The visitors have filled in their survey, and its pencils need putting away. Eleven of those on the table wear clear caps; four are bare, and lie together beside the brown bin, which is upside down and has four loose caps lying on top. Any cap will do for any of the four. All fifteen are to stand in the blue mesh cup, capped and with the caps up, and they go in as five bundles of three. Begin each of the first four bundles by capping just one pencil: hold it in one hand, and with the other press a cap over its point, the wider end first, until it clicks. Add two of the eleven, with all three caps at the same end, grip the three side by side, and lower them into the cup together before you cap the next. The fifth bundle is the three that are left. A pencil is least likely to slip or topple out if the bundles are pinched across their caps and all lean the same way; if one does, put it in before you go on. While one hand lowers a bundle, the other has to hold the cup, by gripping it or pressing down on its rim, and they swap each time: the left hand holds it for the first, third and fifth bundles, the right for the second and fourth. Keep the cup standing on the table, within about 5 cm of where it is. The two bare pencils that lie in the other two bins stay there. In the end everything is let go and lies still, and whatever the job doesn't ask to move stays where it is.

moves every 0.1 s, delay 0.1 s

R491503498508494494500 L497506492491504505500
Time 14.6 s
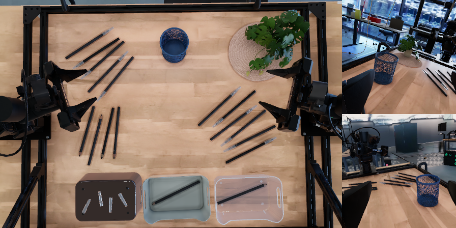C588 R555663272404498529529507596080 L446667275593502538537477410080

R482506496516489488500 L493513484481508510500
R469510493528480480489 L487524470466511521487
R460515491536474474489 L482531461457512529487
R456515492540471472486 L478535455456507537482
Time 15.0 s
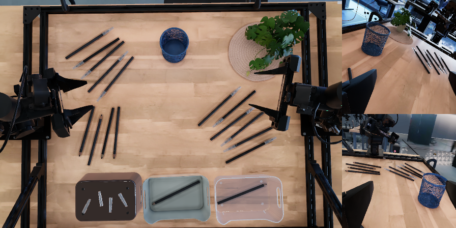C588 R542667269402521504496463593069 L440676262589544513537446424066

R456517491540471471492 L476537453459503543489
R457518492540472471488 L474538452469494549483
R458517492540472471491 L473539451476490553488
R458517493539472471487 L471540451491483554482
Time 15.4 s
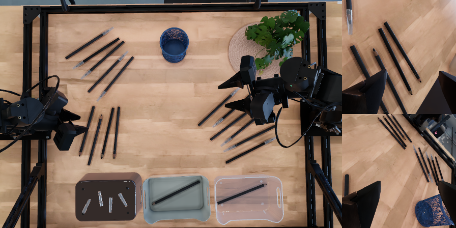C588 R525675265421561491443434549054 L431692242541591490578459453045

R458517494539472470492 L469540450501481554488
R467514495532478476492 L474531459510483542487
R475510496524483483495 L481523470513486530493
R488506499512492491500 L491512485509493515500
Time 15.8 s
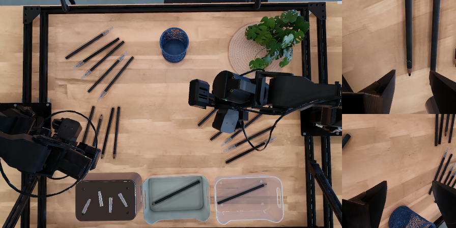C588 R513680263444583502417444504044 L422704227489599503595511471031

R497503500503497497500 L497504496503498505500
hold
hold
hold
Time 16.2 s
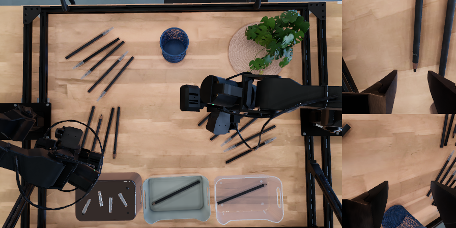C588 R512680264445583502417445502044 L422704227487599504595514472031

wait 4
L500502501500500500495
L501504502500500500495
L501505502
L501504502
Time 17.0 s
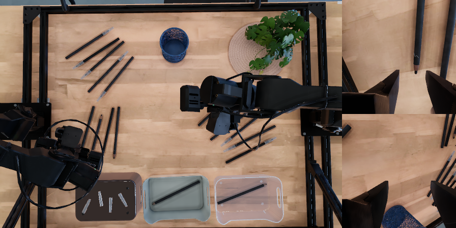C588 R512681264445584502416445502044 L422706227486599504595514472026

L501504502
L500505503501499500500
L501505503
L501504503
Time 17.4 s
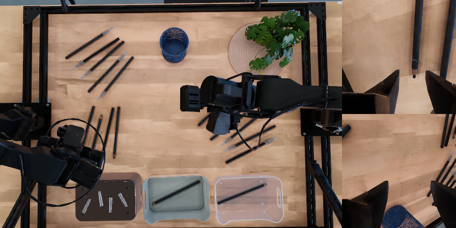C588 R512681264445584502416445502044 L422707228487599504595514473026

L501504503500500500492
L501505502500500500492
L501505502500500500495
L500505503
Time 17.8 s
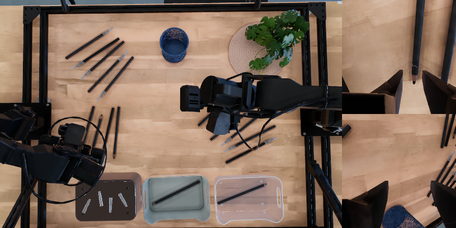C588 R512681264445584502416445502044 L423709229487599504595514473019

L501504503
L501505502
L500505501
L500504501
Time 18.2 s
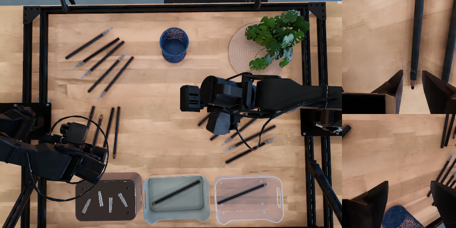C588 R512681264445584502416445502044 L423711230487599504595514473019

L500504501
L500505501
L500506501
L500504500
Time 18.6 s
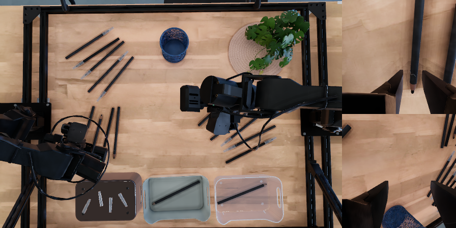C588 R512681264445584502416445502044 L423712230487599504595514473019

L499504500
L500505500
L500506501
L500504501
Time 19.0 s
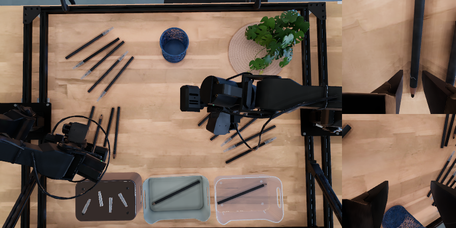C588 R512681264445584502416445502044 L423714230486599504595514473018

L500500500
hold
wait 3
L500500500500500500482
L500499500500500500482
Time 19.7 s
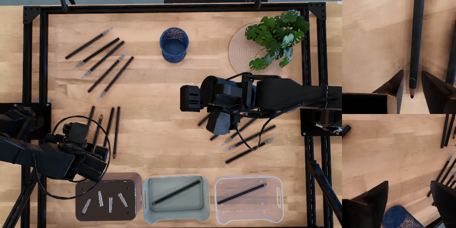C588 R512681264445584502416445502044 L423714230486599504595514473007

L500500501500500500492
L500500500500500500493
L500500500500500500493
L499500500500500500493
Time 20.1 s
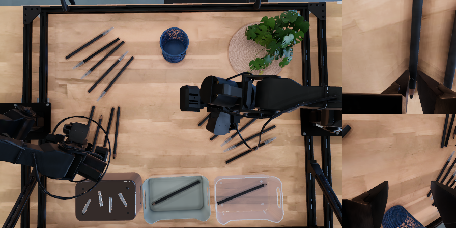C588 R512681264445584502416445502044 L423714230487599504595514473007

L500500500
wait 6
L505486502499500498493
L511472504499499496493
L538471509498497484493
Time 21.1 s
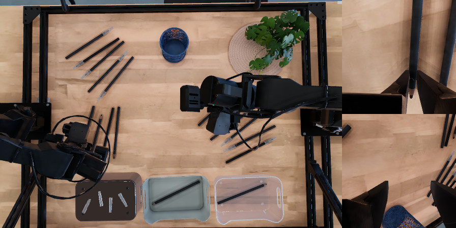C588 R512681264445584502416445502044 L427707231491600503596509474007

L563477515496494472493
L576480517495493467493
L576480517495494468493
L574479517495494468493
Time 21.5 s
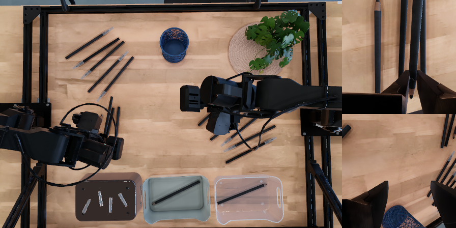C588 R512681264445584502416445502044 L455700238534594498593466483007

L575479517495494467493
R496504500501500508500 L573480517494493468493
R492508500501500516500 L573480517494494469493
R488513500501500526500 L572480517495494469493
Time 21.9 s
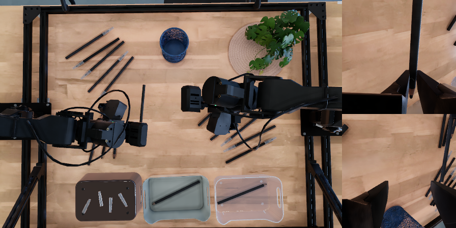C588 R510683263433574502426433501044 L485692246571570497570429495007

R486515500501500533500 L571481516495494469493
R480517501501500525500 L548491510497496481493
R475518501501500513500 L525501503499499493493
R478514500500500504500 L507505499
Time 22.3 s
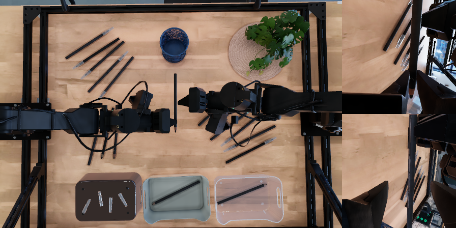C588 R502690263415552502447415500044 L501690249585553499553415500007

R485510501 L502502500
R492503501
R498502500
hold
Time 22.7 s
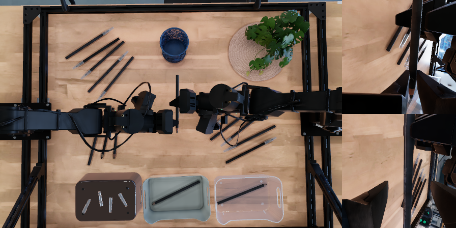C588 R499691263414552502448414501044 L502690249585552499552415499007

hold
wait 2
R502501500500500500473
R504501500500500500473
R503501500500500500466
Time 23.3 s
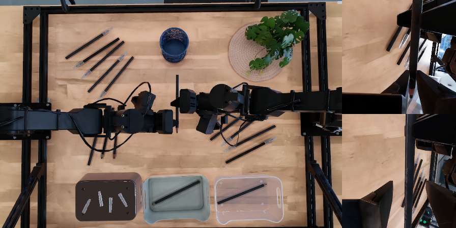C588 R500692263415552502448415501019 L502690249585552499552415499007

R500500500500500500480
R499499500500500500492
R500500500500500500492
R500499500500500500493
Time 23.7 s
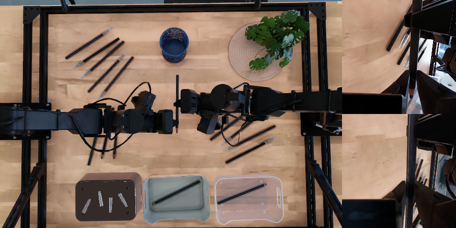C588 R500692263415552502448415501008 L502690249585552499552415499007

L500500500500500500515
L500500500500500500515
L500500500500500500513
hold
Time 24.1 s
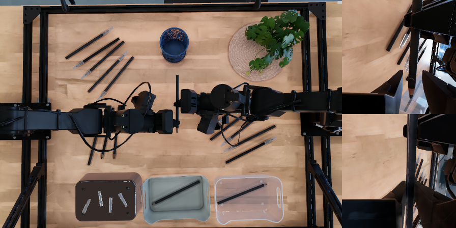C588 R500692263415552502448415501008 L502690249585552499552415499021

hold
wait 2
L488494498
L476487496
L465490475496494513500
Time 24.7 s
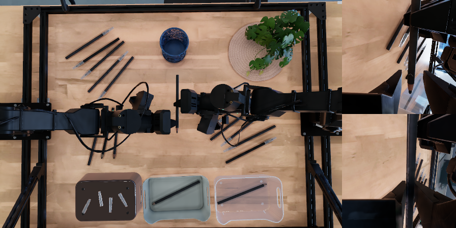C588 R500692263415552502448415501008 L496686247584554499554416500021

L462494456493488526500
L460497443492484533500
L461497441493484532500
L461495438493485531500
